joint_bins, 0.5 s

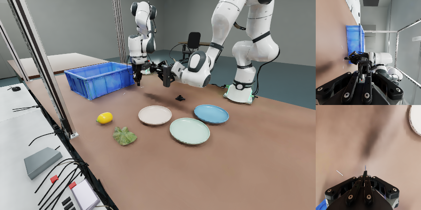R joints 69 25 -25 -119 18 140 -83, 417 -117 84, -1 2 -100, 91 42 0, 2. L joints -17 18 -7 -135 -110 103 64, 430 84 245, 1 -100 0, 0 0 100, 18. Camera 1082 696 479, -64 -59 -49, -67 74 0

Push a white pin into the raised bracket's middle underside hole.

140 115 110 139 120 103 202 0 121 133 125 135 120 134 128 0
